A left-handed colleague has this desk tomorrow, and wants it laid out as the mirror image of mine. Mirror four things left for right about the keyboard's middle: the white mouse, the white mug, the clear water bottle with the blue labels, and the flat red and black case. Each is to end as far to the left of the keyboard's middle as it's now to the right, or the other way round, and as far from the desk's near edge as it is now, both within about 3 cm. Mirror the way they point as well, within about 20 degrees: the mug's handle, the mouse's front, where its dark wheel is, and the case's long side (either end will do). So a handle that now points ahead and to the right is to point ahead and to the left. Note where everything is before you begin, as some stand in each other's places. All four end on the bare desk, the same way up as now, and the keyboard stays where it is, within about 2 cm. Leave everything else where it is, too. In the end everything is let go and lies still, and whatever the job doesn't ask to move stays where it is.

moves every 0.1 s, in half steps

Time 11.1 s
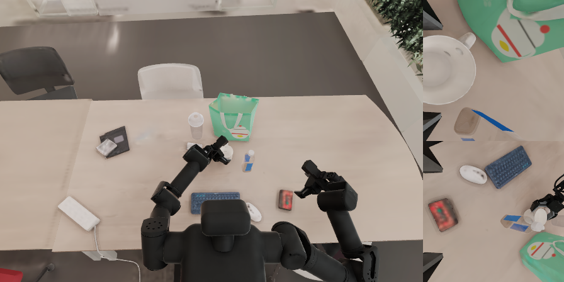C559 R607786363458586530558500581107e635759268 L526836430560571538553500415107e454779337

L489462494
L488440493
L485432490
L491456495
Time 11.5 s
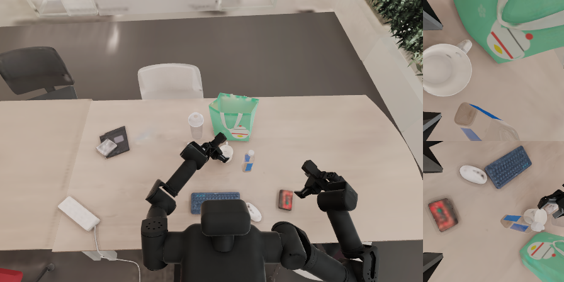C559 R607786363458586530558500581107e635759268 L523825429560571538554500416107e449779337

L497482500e485492506
Le489494504
hold
hold
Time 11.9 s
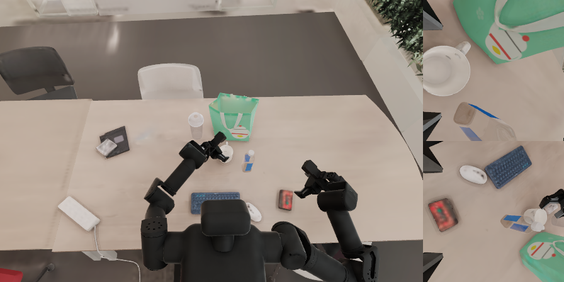C559 R607786363458586530558500581107e635759268 L523824429560570538554500416107e448778338

hold
L508498496501502498500e497500500
L529490490505512494500e493496502
L552480477508524486500e487490507
L563474466509530482500e480484509
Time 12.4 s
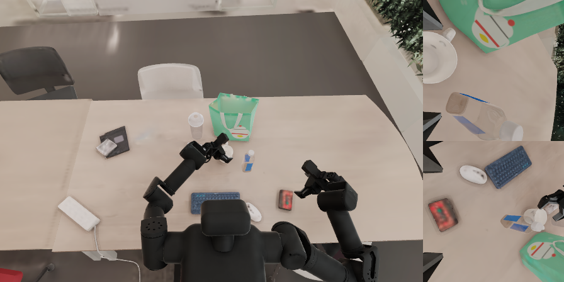C559 R607786363458586530558500581107e635759268 L532820425570563533543500410107e446776339

L561474456509534479500e476482511
L554472448509534479500e476480511
L540476450508530481500e474480510
L528478453505526481500e478482508
